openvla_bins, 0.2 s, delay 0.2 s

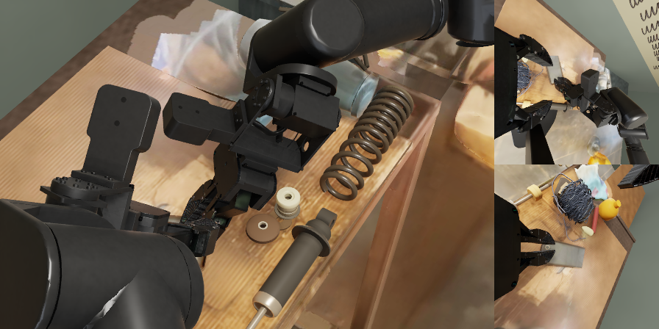R -72 89 1005, -52 62 59, -12 -74 66, 14. L -88 57 834, 23 -2 97, 94 26 -21, 85. Camera 885, 0 -63 -78

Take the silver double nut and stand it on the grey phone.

128 130 130 129 128 128 0 128 128 128 128 128 128 208
